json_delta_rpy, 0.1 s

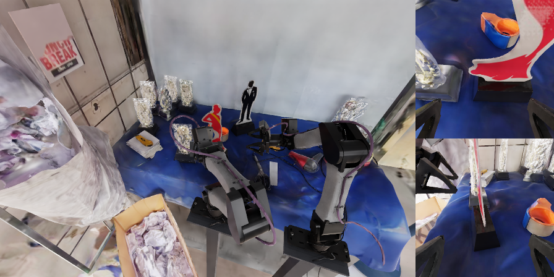R 326 123 163, -9 97 -21, 100 9 -2, 88. L 224 304 154, 77 20 -60, 28 -96 4, 89. Camera -369 103 765, 71 24 -66, 32 -95 0

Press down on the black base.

{"right": {"position": {"x": 0.0, "y": 0.0, "z": -0.5}, "grip": 1.00}, "left": {"grip": 1.00}}
